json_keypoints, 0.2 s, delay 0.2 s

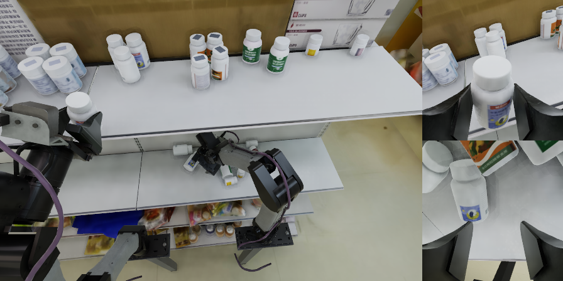R 298 -14 62, 42 21 -88, -53 -73 -42, 63. L 143 198 598, 95 -24 21, -19 -96 -23, 49. Camera -162 -29 911, 57 -4 -82, -8 -100 -1
{"right": {"points": [248.6, -39.1, 168.3, 320.4, 16.5, 79.7, 276.5, -44.2, 44.6]}, "left": {"points": [29.2, 226.4, 572.6, 136.5, 165.0, 589.9, 149.6, 230.8, 605.5]}}

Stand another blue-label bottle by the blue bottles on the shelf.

{"right": {"points": [261.9, -26.0, 174.7, 339.7, 34.1, 94.3, 298.6, -25.8, 53.1]}, "left": {"points": [80.5, 219.2, 580.4, 189.7, 184.5, 618.5, 193.9, 211.4, 621.3]}}
